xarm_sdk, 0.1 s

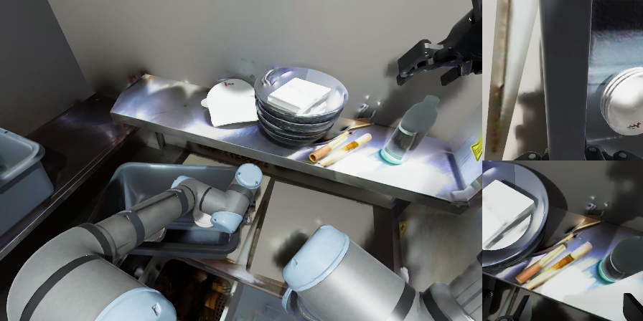R 374 -356 733, 50 0 -87, 2 -100 1, 87. L 433 20 155, 26 14 -96, 5 99 16, 10. Camera -91 1 974, 69 0 -72, 2 -100 2
right.set_servo_cartesian([374.0, -356.0, 733.4, 179.5, -30.0, 1.1])
right.set_gripper_position(844)
left.set_servo_cartesian([432.8, 20.2, 155.3, 170.7, 14.4, 174.9])
left.set_gripper_position(93)

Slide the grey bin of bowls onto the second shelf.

right.set_gripper_position(845)
left.set_servo_cartesian([434.8, 44.3, 159.4, 170.7, 14.9, 175.0])
left.set_gripper_position(1)
